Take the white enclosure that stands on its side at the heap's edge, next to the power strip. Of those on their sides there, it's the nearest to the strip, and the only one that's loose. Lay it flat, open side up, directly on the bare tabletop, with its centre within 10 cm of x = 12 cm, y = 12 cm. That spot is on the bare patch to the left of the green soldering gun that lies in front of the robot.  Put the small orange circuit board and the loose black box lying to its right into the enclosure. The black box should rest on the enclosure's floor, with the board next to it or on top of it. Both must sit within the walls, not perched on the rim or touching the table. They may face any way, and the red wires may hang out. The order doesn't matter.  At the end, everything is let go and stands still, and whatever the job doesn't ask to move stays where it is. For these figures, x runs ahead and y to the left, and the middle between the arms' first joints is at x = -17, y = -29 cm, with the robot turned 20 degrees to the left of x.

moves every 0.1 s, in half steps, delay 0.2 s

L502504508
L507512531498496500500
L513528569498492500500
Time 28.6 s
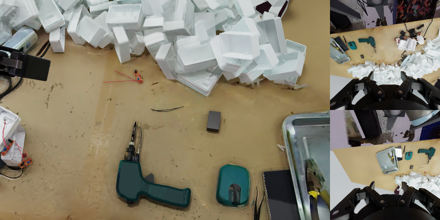C563 R598626299509589544402500521088 L447624331511588546403500524087

L519552613496488501500
L520578657496484501500
L516612693494480501500
L504650722492476502500
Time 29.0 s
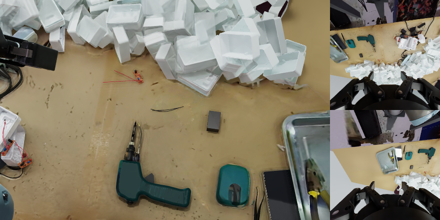C563 R598626299509589544402500521088 L448627338510589545402500522087

L498626677494482501500
L481656684494480501500
L463684686494478499500
L465652647494482499500
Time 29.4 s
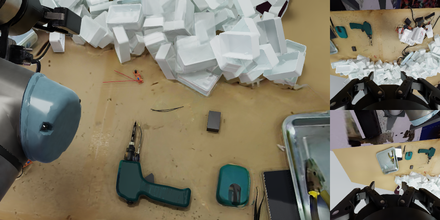C563 R598626299509589544402500521088 L449644364505590543401500512087

L448686653494480499500
L432710646494478499500
L441672613496484501500
L427692608494482501500
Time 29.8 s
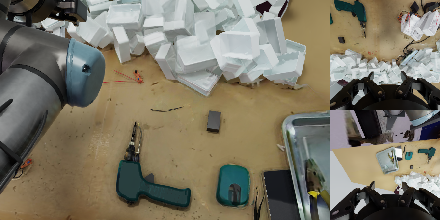C563 R598626299509589544402500521088 L445662381502591541400500505087

L421698595494482501500
L416704584494482499500
L419688569496484499500
L435650549496488499500
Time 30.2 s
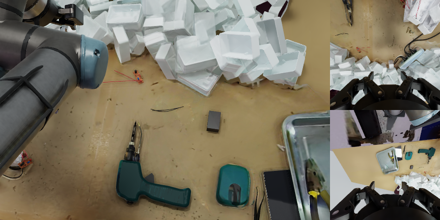C563 R598626299509589544402500521088 L436688396498592538400500496087

L455600530498492498500
L473560516
L486530509
L493514506
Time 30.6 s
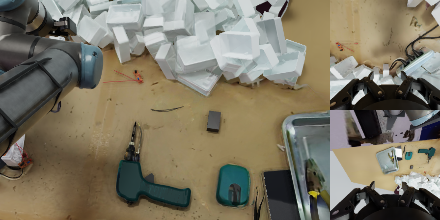C563 R598626299509589544402500521088 L429704401497593537400500492087

L497506503
hold
hold
hold
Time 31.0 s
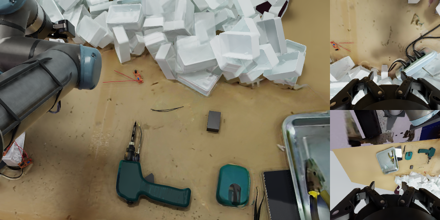C563 R598626299509589544402500521088 L428707402497593537400500491087

L504506507500500500460
L505510513500500500460
L508514519500500500460
L511516520
L510518518500498500469
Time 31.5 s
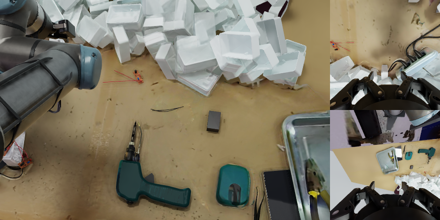C563 R598626299509589544402500521088 L428707403497593537400500491082

L510518516500498500483
L507518515
L505516513
L505516511
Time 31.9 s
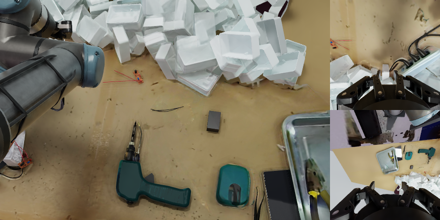C563 R598626299509589544402500521088 L429709405497593536400500490047

L504514509
L504512507
L502510508
L501510506
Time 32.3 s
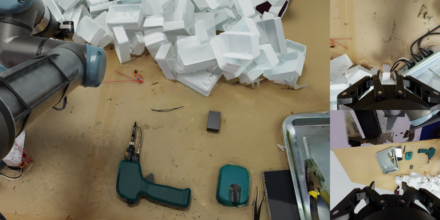C563 R598626299509589544402500521088 L429711406497593536401500490046

L501510506
L501508506
L501508506
L501508504
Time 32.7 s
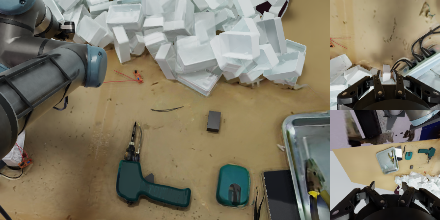C563 R598626299509589544402500521088 L429713407497593536401500490046

L501508504
L501508504
L501508504
L501506504
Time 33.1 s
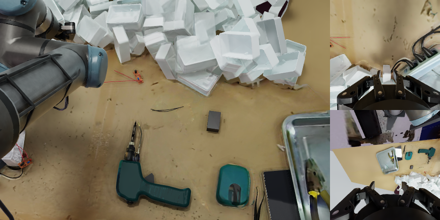C563 R598626299509589544402500521088 L429714407497593536401500490046

L499506504
L499506504
L499508504
L499508504
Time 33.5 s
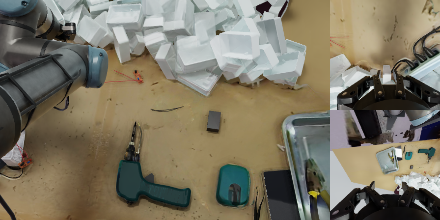C563 R598626299509589544402500521088 L429715407497593536401500490046

L501506504
L500504502
hold
hold
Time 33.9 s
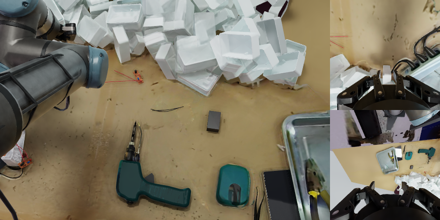C563 R598626299509589544402500521088 L429716408497593536401500490046

hold
L500500500500500502460
L500500500500500502460
L500500500500500500460
hold
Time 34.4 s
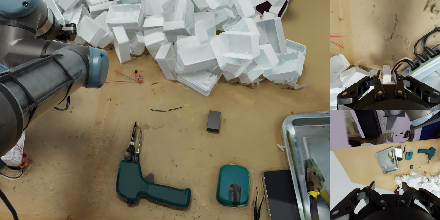C563 R598626299509589544402500521088 L429716408496593537401500490046

L502500500500500500464
L502500500500500500473
L500500500500500500473
L500500500500500500473
